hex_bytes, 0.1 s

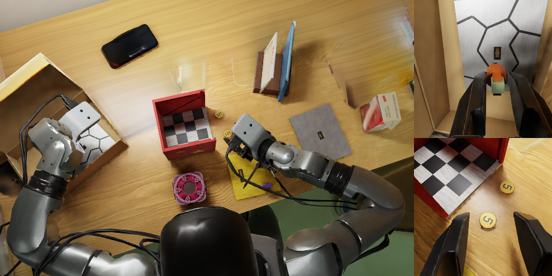R 60 899 187, -63 62 47, 60 0 80, 37. L -293 864 153, -5 99 9, 72 10 -69, 17. Camera 942, 0 98 19, 100 0 0

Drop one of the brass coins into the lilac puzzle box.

7F58098037F47F080688B800800800800800800FFF
